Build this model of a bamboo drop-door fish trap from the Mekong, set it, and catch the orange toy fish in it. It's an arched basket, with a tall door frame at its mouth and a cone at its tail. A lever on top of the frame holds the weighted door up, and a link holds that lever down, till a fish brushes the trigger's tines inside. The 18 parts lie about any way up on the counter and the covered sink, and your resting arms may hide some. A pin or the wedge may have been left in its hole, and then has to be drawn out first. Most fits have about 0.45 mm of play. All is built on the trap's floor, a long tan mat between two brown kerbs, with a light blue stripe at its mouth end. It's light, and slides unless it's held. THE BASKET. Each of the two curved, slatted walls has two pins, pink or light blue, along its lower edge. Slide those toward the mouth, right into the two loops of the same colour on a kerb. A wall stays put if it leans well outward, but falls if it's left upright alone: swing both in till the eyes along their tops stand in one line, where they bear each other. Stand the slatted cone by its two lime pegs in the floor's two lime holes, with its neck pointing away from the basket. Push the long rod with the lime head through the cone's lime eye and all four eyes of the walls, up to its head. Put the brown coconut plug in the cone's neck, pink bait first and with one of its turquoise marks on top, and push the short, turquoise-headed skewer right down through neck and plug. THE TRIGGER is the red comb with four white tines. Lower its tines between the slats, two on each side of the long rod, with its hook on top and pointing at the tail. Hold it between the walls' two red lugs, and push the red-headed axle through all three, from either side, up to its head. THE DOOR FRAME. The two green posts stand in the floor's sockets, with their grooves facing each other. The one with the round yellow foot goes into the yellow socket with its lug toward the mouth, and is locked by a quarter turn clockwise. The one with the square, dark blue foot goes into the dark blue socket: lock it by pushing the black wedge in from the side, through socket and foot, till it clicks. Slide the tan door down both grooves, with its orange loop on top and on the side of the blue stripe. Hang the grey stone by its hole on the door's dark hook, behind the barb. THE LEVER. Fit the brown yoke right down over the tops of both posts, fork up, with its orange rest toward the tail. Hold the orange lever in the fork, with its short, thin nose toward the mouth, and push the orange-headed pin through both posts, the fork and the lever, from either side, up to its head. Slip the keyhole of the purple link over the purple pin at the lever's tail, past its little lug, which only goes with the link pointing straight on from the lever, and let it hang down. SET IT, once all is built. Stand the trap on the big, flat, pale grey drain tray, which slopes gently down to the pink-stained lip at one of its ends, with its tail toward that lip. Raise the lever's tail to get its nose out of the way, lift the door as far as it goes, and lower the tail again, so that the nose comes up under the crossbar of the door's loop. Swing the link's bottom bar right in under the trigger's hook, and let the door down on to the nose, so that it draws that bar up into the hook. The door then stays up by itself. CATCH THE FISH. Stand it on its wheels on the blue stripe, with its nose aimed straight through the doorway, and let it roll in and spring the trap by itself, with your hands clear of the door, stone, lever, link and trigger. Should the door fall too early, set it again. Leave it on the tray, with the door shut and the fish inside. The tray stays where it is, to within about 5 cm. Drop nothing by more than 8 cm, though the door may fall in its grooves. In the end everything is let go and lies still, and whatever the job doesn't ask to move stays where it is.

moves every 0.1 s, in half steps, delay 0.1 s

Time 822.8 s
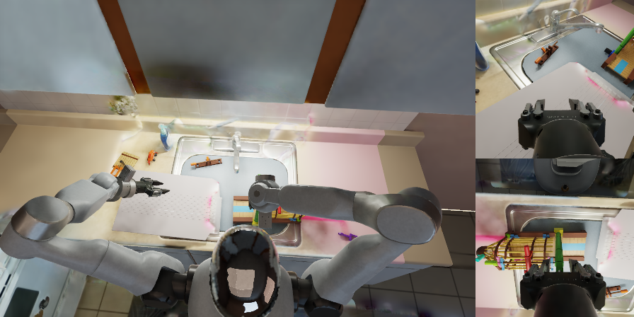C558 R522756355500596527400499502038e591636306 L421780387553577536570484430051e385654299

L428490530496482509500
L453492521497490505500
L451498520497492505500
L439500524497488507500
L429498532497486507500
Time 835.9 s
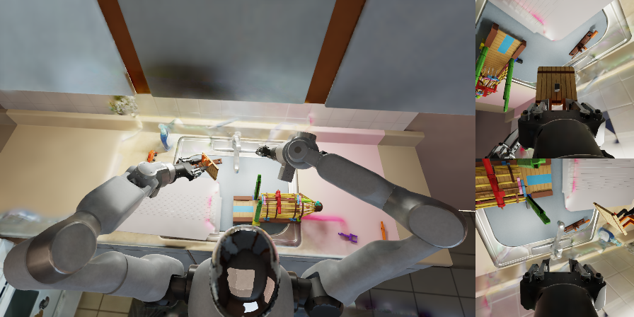C558 R522730400465579550410457505038e613649305 L470734391555561557434491574034e414630279

L549488480501524494490
L558486475501528494490
L551488478499524494490
L551488480499524494490
L559488477501530494490
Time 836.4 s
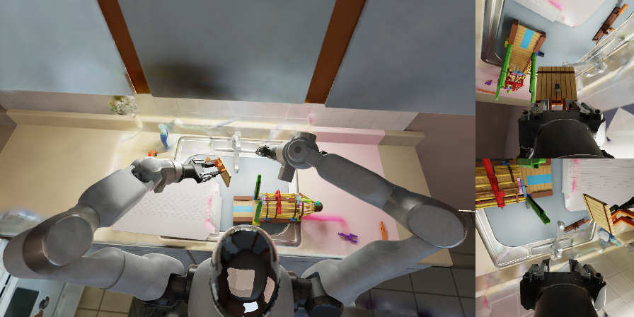C558 R522730400465579550410457505038e613649305 L484732384570558542452495587034e410632284

L551488480501524494490
L549488480499524494490
L560486472499530494490
L549488480501524494490
L542488484501520494490
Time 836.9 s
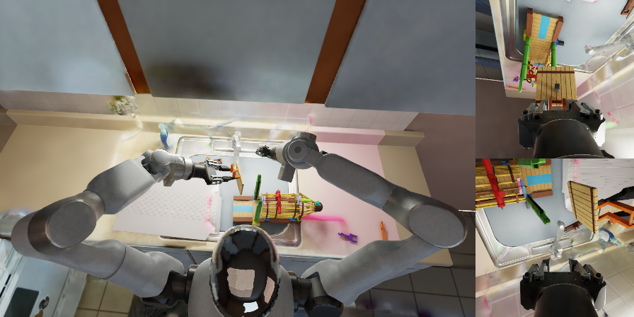C558 R522730400465579550410457505038e613649305 L498730377581555523474498597034e408634293

L540490484499520496490
L538490487499518496490
L531492490501514496490
L517496495502508498490
L513496495500506498490
